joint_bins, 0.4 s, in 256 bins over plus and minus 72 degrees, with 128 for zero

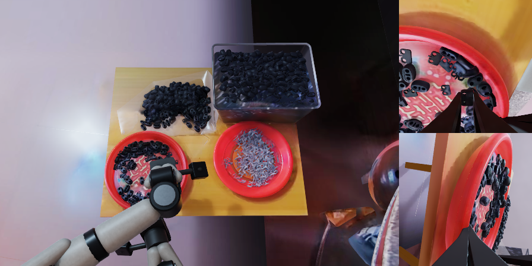R joints -23 21 -83 -96 -44 53 0, 412 78 28, 79 33 -51, 47 21 86, 0. L joints -36 10 -57 -85 -45 69 -81, 476 22 57, 0 1 -100, -97 -24 -1, 12. Camera 282 -76 980, 36 1 -93, 2 -100 -1

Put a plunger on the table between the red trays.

128 128 128 128 128 128 128 0 134 117 117 131 124 130 132 24
